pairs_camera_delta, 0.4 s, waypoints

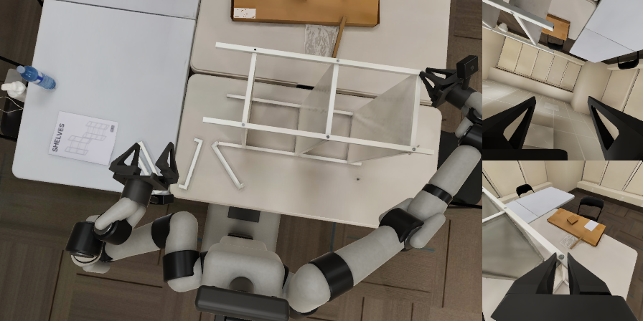R 527 -248 806, -47 -70 53, 84 -54 4, 19. L -200 -29 641, 16 -88 45, -94 0 33, 89. Camera 1309, 0 -9 -100

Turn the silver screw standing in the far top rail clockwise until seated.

R: position x=-1 y=-2 z=-1 rotation rx=+0.0 ry=+0.1 rz=+0.4 grip=-1 | L: grip=-1
